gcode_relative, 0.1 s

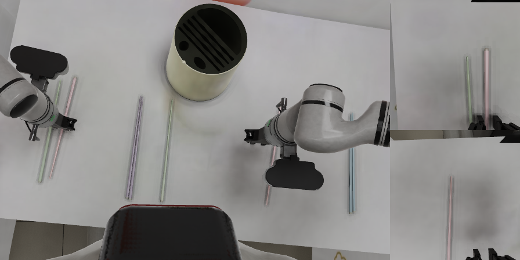R 241 -209 72, 0 1 -100, 10 100 1, 18. L 280 232 19, 0 1 -100, -19 -98 -1, 19. Camera 144 11 905, 14 -9 -99, 0 -100 9

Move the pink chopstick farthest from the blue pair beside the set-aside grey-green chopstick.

T1 G91 G1 X0.0 Y0.0 Z0.0 A0.0 B0.0 C0.0 S17.3
T2 G91 G1 X-0.1 Y-0.2 Z-0.9 A0.0 B0.0 C0.0 S19.0
